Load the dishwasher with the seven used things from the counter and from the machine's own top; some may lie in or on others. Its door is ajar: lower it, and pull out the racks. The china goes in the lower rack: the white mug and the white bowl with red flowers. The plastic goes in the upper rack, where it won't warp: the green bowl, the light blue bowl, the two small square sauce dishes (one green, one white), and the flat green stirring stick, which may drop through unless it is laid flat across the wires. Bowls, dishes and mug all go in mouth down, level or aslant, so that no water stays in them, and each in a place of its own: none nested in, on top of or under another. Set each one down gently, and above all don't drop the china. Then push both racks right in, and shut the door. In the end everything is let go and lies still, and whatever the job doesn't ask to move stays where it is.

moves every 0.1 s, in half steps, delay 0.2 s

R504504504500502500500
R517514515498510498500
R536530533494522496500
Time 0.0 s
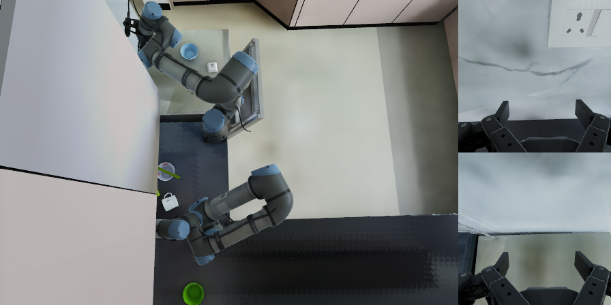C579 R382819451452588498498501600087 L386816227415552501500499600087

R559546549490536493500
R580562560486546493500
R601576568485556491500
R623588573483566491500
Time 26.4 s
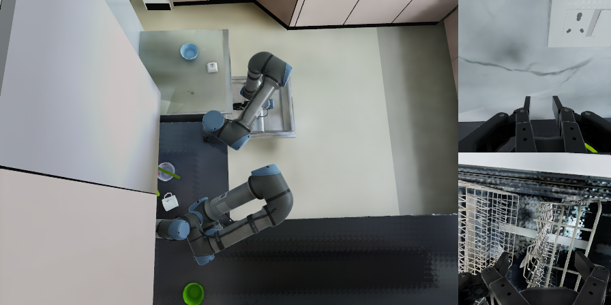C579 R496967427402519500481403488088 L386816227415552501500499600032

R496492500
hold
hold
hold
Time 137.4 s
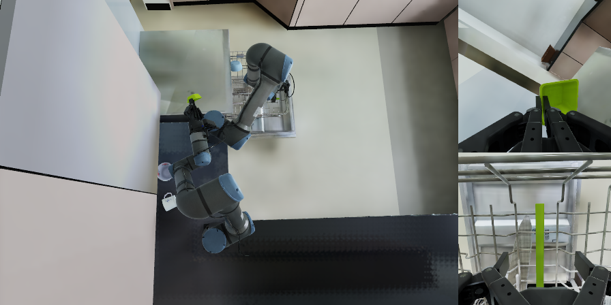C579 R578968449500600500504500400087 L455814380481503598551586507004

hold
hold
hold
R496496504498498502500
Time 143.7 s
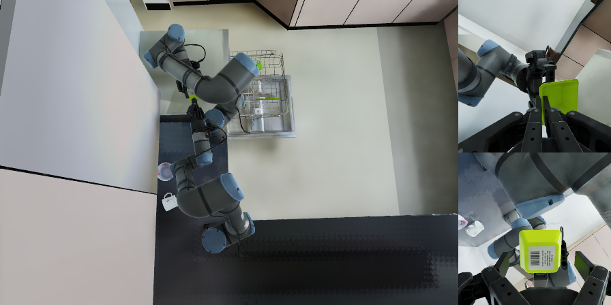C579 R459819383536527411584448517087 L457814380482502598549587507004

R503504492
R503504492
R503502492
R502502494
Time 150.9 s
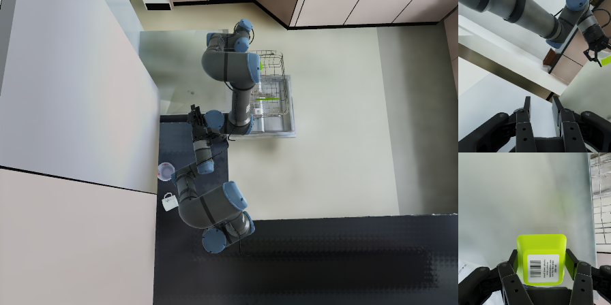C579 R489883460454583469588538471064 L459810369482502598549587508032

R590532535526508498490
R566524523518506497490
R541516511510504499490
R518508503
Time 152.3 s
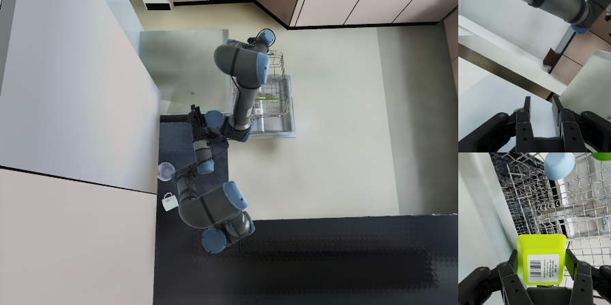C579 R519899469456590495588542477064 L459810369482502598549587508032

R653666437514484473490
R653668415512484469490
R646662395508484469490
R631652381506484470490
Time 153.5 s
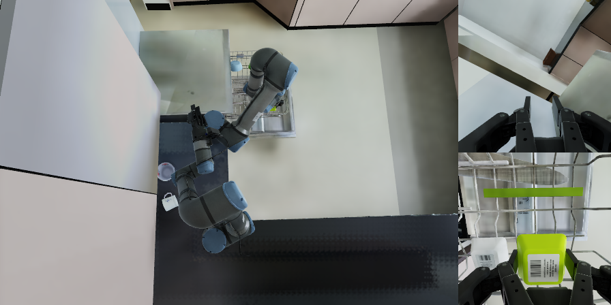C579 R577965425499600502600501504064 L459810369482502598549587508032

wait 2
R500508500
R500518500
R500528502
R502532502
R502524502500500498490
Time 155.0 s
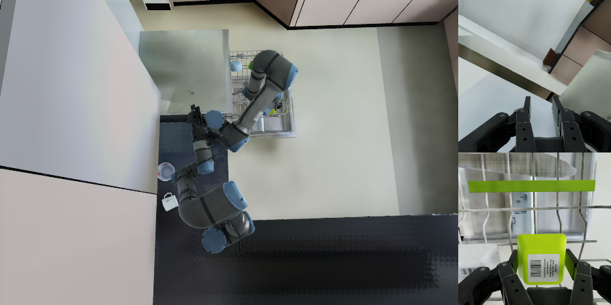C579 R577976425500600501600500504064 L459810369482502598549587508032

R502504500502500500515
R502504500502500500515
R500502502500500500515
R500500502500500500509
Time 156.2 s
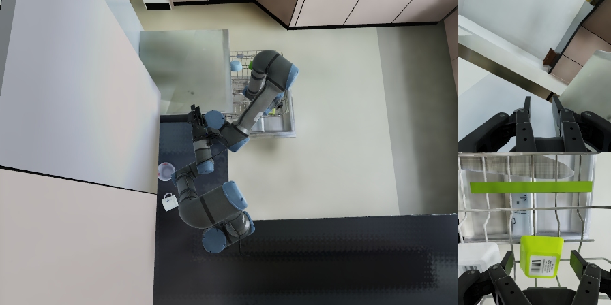C579 R577973425500600502600500504078 L459810369482502598549587508032

R500466500500500500460
R500466500500500500460
R500470500500500500460
R498482500500500500460
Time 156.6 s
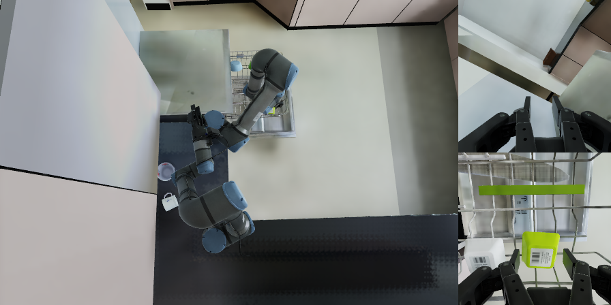C579 R577967425500600502600500504053 L459810369482502598549587508032

R498492500500500500465
R500500500500500500480
R500500500500500500494
hold
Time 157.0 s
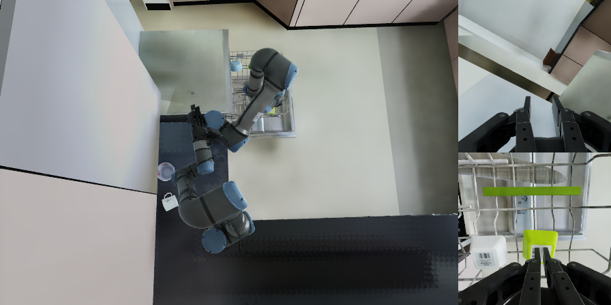C579 R577964425500600502600500504003 L459810369482502598549587508032

hold
R541470545507510492500
R630394642525534482500
R620400633523532484500
R652344664534540480500
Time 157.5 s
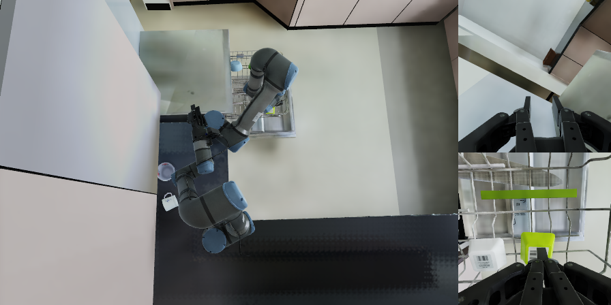C579 R581961430503600505600497500000 L459810369482502598549587508032

R619358625527534484500
R602374608525528486500
R526466526506508498500
hold
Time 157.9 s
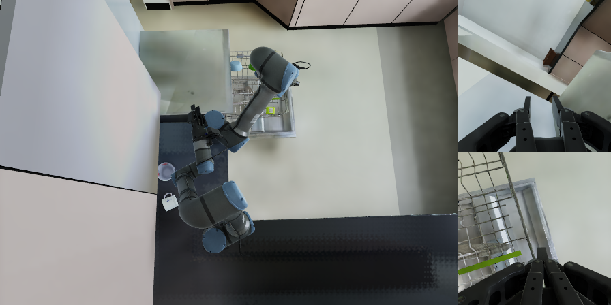C579 R607935458518596522596488475000 L459810369482502598549587508032

hold
hold
hold
hold
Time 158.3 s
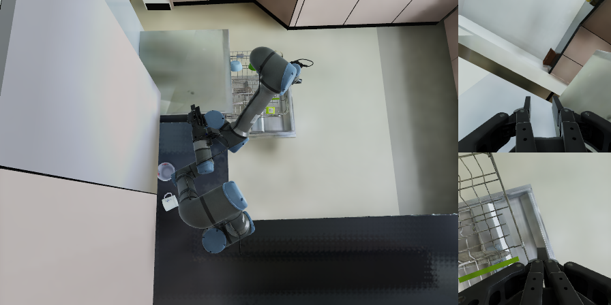C579 R609933459518596522596488473000 L459810369482502598549587508032

R500506498500504502500
R502512498500510506500
R506520500499518512500
R508526501499524516500
R508532501497530518500
R508536499494534522500
R510540499494540524500
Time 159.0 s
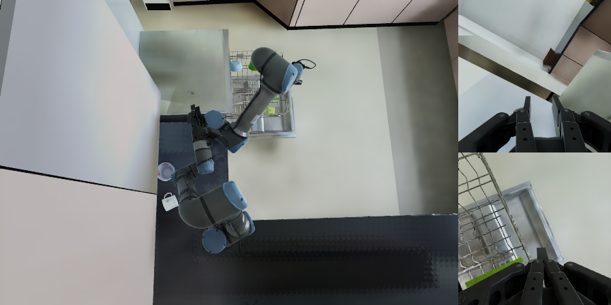C579 R610937459513597520592495462000 L459810369482502598549587508031

R510542497494544526500
R510544497492550527500
R510544495490552529500
R511544493488556531500
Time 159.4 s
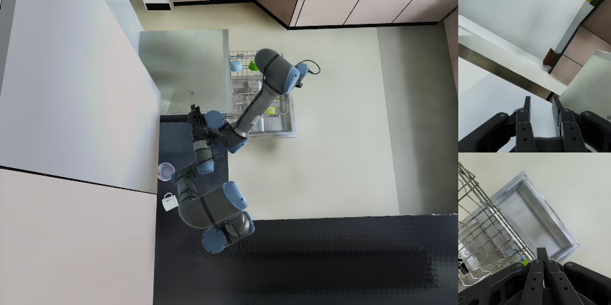C579 R611944459503599514580506440000 L459810369482502598549587508031

R507542488486560531500
R507540488482564533500
R505540486480566533500
R505536486476566532500
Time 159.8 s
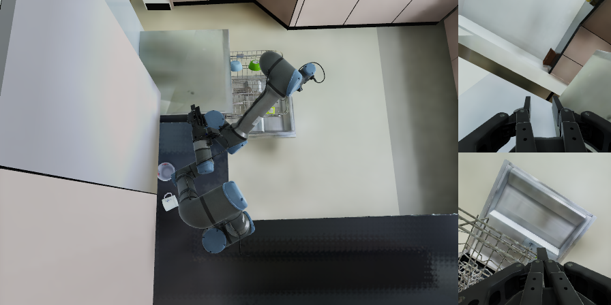C579 R613951457487599508551513415000 L459810369482502598549587508031

R503534484474568530500
R503528482472568530500
R501526480470568530500
R499520480466568532500
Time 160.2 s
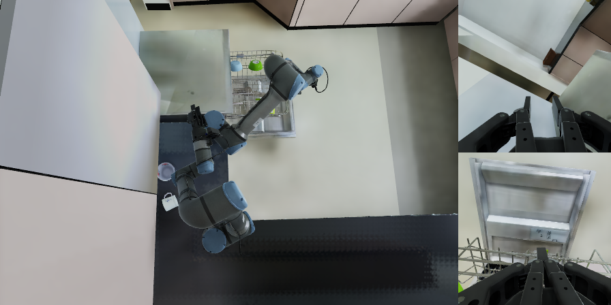C579 R614958455470595502509505401000 L459810369482502598549587508031

R498516480464566531500
R498512480462566529500
R498508480460562527500
R498504480458560527500
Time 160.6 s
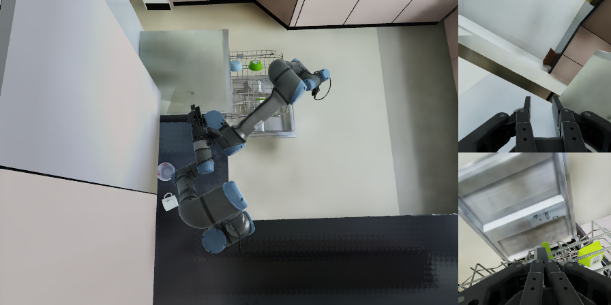C579 R614961451452587499468481407000 L459810369482502598549587508031

R498502480460558527500
R495500482460556525500
R495498482460550523500
R495494484460546523500
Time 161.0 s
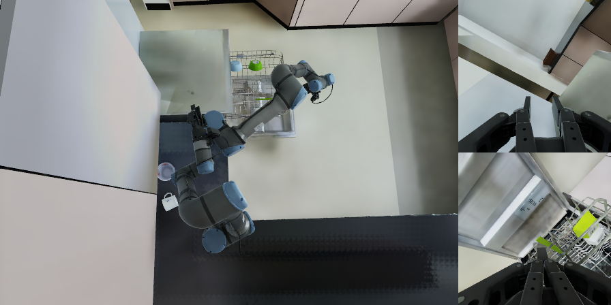C579 R613962448437577499443452434000 L459810369482502598549587508031

R497492484462542521500
R497492486464538519500
R497492486467532518500
R497494488471528516500
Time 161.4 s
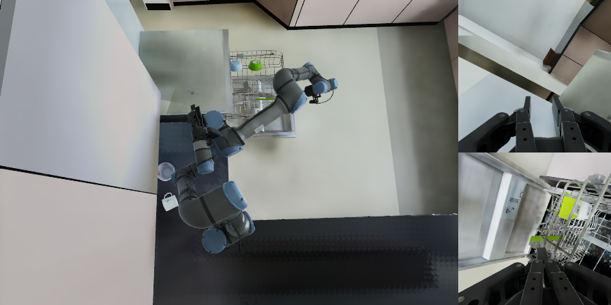C579 R613961445426568501436431466000 L459810369482502598549587508031

R497494490475524514500
R499496492481520511500
R498496494485514507500
R498498498492508503500
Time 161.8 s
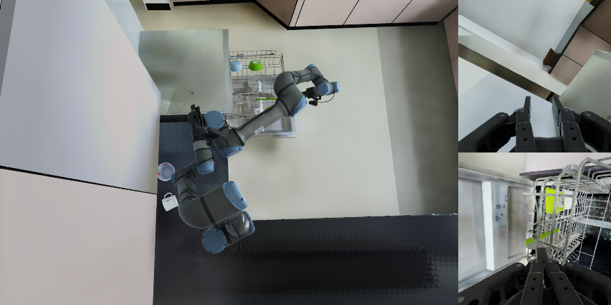C579 R612959443421561502439422488000 L459810369482502598549587508031

hold
hold
hold
hold
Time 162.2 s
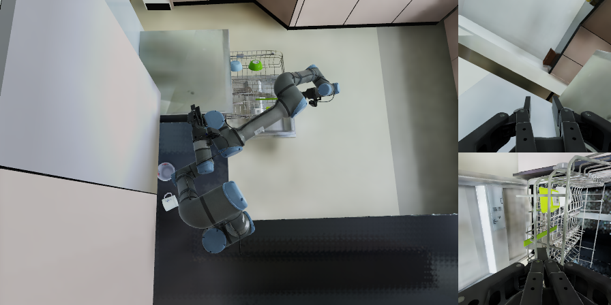C579 R612959442419559504441419497000 L459810369482502598549587508031

hold
R488500499500500502500
R476500498500500504500
R466498497
R478494502500500502500
R480494502500500502500
R480496502500500504500
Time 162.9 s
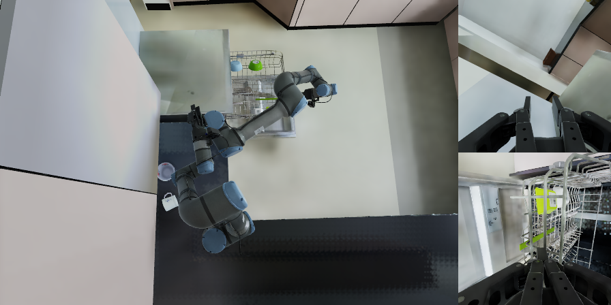C579 R608959441418557503443418498000 L459810369482502598549587508031

R470496500
R470496500502500504500
R480496501
R480496501
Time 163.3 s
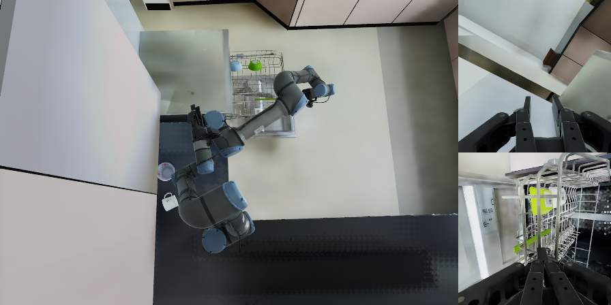C579 R603959441417555503445417498000 L459810369482502598549587508031

R476496500500500504500
R466496499
R474496502
R472496500500500504500
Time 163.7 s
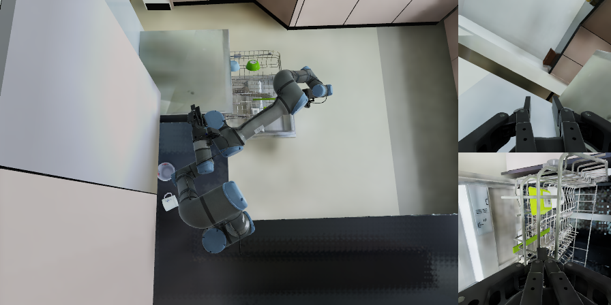C579 R599959441415553504447415498000 L459810369482502598549587508031

R474494502
R468494502502500506500
R466496499
R470496500502500504500
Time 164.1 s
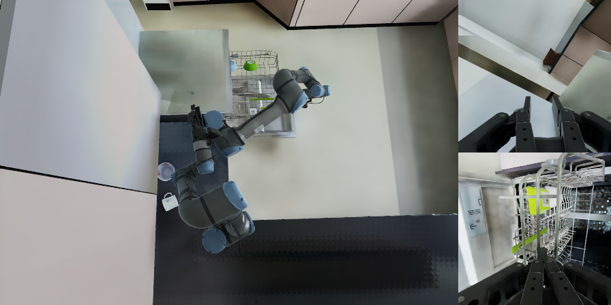C579 R595959441414551504449414498000 L459810369482502598549587508031

R468496500500500504500
R470496502500500506500
R468496502
R468496502500500504500
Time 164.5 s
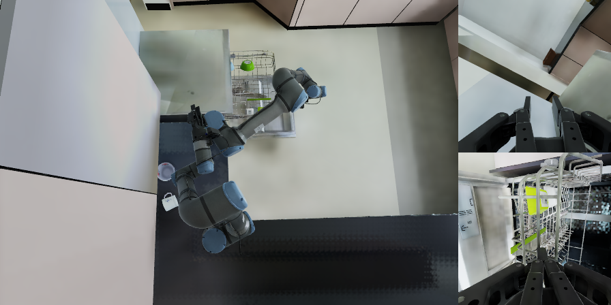C579 R588959441413548504451413498000 L459810369482502598549587508031

R468496500
R470496500500500504500
R468496500500500504500
R468496500502500506500
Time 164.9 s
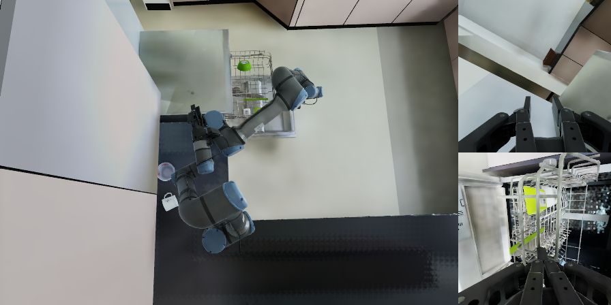C579 R582959440411546504454411499000 L459810369482502598549587508031

R466496499
R470496500502500504500
R468496500
R470496502500500504500
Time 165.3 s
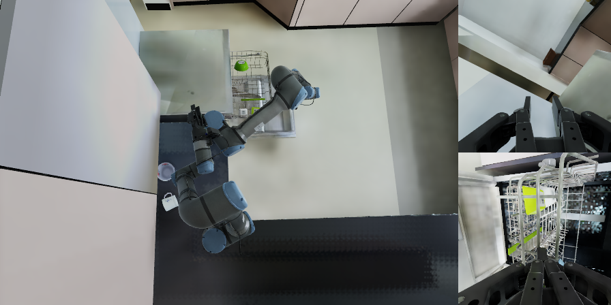C579 R576959440410543504457410498000 L459810369482502598549587508031

R468496502500498504500
R468496502500500506500
R468496500
R468496500500500504500
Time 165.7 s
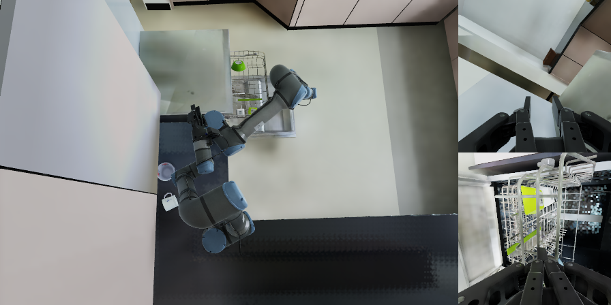C579 R570958440409541504459409498000 L459810369482502598549587508031

R470496500500498504500
R466496499
R466496499502500504500
R468496500
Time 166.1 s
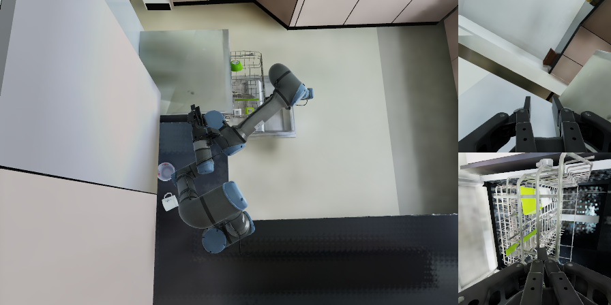C579 R565958440408539504461408499000 L459810369482502598549587508031

R470496500500500504500
R470496500500500504500
R468496500500500506500
R466496499
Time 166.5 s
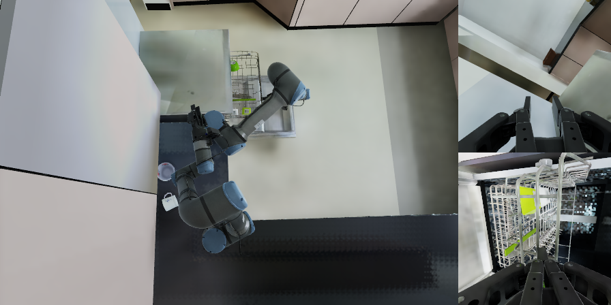C579 R559958439407536504464407499000 L459810369482502598549587508031

R468496500500500504500
R468496500
R470498500500500504500
R466498499500498504500
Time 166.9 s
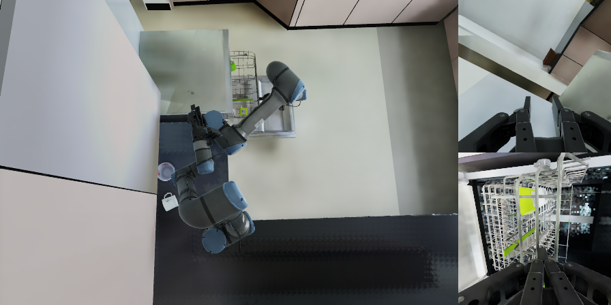C579 R553958439406533504466406499000 L459810369482502598549587508031

R468498500500498504500
R466498497500500504500
R468498498502500504500
R468496500502500504500
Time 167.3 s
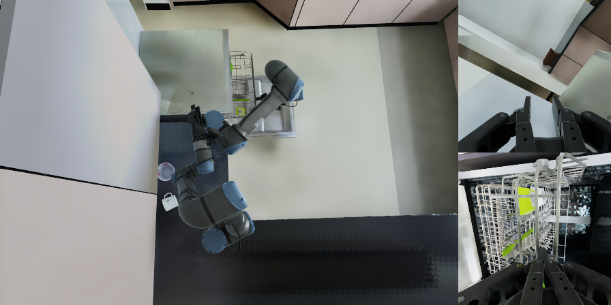C579 R547958439405531503469405499000 L459810369482502598549587508031

R468496500500498504500
R468498500500500504500
R470498500
R468498500500500504500
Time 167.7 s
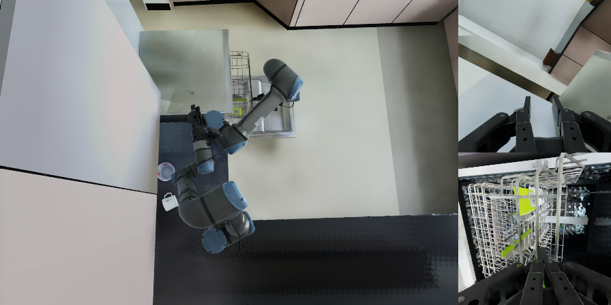C579 R542958439404529503471404499000 L459810369482502598549587508031

R468496500
R468496500500500506500
R466498497
R468498500502500504500
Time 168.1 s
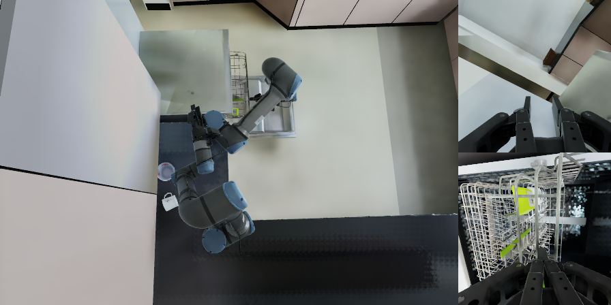C579 R536957438404526503474404499000 L459810369482502598549587508031

R466498497500498504500
R468498500
R466498499500500504500
R464500497500500504500
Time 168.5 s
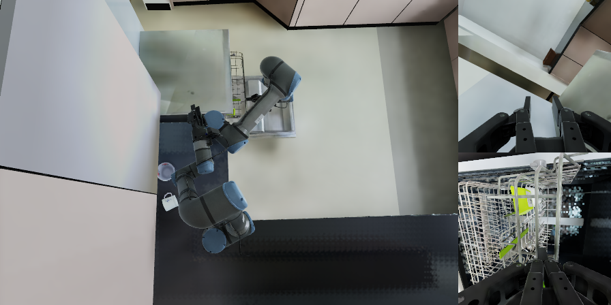C579 R530957438403524503476403499000 L459810369482502598549587508031

R468498500500500506500
R468498498
R466498497500500504500
R466498497500500504500
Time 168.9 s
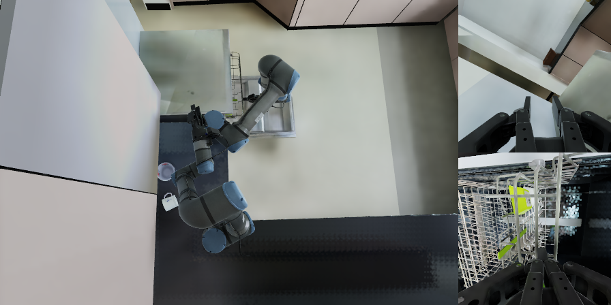C579 R524957438402521503479402499000 L459810369482502598549587508031

R468498500500500504500
R468500498500500504500
R466500497500498504500
R466500497502498504500
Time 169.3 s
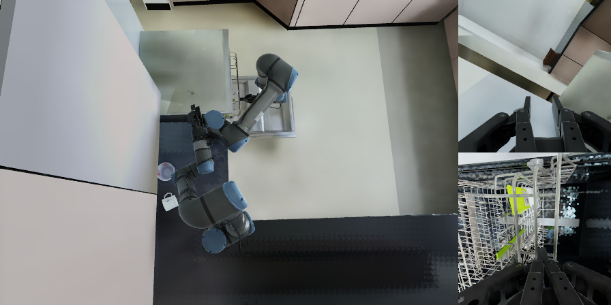C579 R518957438402519503481402500000 L459810369482502598549587508031

R466500497502498506500
R464500497
R466500497500500504500
R466500497500498504500
